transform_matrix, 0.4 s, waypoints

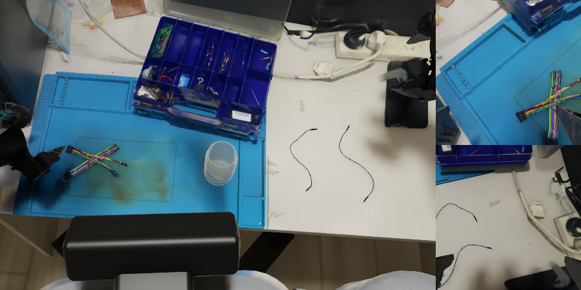R 400 -370 243, 34 27 -90, 88 -43 20, 82. L 347 210 120, 57 -34 -75, -69 -69 -21, 83. Camera 0 -16 846, 40 -8 -91, -5 -100 7
right matrix: 0.332 0.882 0.336 0.400 0.862 -0.428 0.273 -0.370 0.384 0.199 -0.902 0.243; gripper: 0.082
left matrix: 0.446 -0.694 0.566 0.347 -0.640 -0.689 -0.340 0.210 0.626 -0.211 -0.751 0.120; gripper: 0.083

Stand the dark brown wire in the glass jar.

right matrix: 0.006 0.997 0.074 0.398 0.970 -0.023 0.241 -0.350 0.243 0.070 -0.968 0.179
left matrix: 0.231 -0.941 0.248 0.308 -0.853 -0.319 -0.413 0.204 0.468 -0.116 -0.876 0.148
